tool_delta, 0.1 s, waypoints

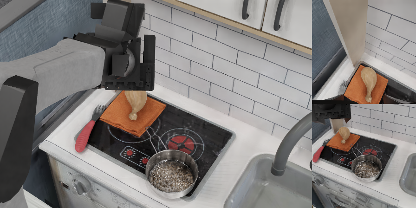R -62 665 672, 4 68 74, 100 -1 -5, 74. Camera 776, 0 73 68, 100 0 0

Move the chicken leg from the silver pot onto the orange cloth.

done
